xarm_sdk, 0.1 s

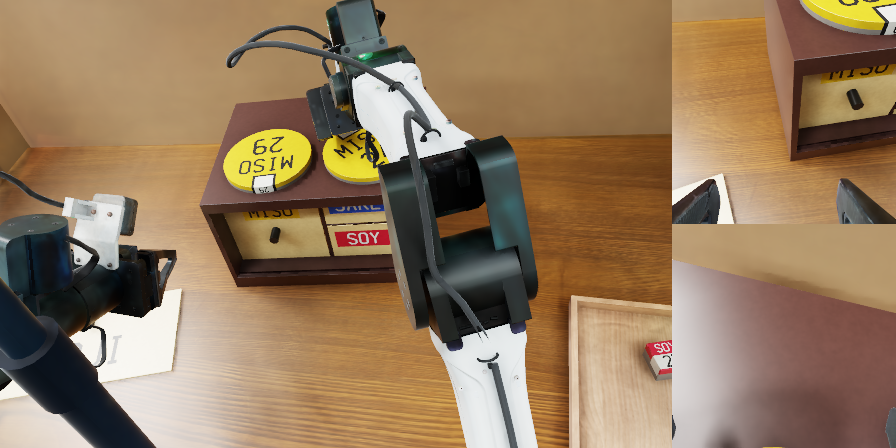R 566 -24 216, 71 28 -65, 37 -93 -1, 88. L 288 195 204, 88 -7 -47, -8 -100 0, 51. Camera -116 -201 700, 66 24 -71, 18 -97 -16
right.set_servo_cartesian([565.7, -23.9, 215.5, -179.5, -49.4, 21.2])
right.set_gripper_position(786)
left.set_servo_cartesian([288.4, 194.6, 204.5, 180.0, -61.7, -4.7])
left.set_gripper_position(453)

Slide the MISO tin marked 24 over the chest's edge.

right.set_servo_cartesian([572.1, -17.9, 203.4, -180.0, -48.7, 22.0])
right.set_gripper_position(787)
left.set_servo_cartesian([288.4, 194.6, 204.7, 180.0, -61.7, -4.7])
left.set_gripper_position(461)
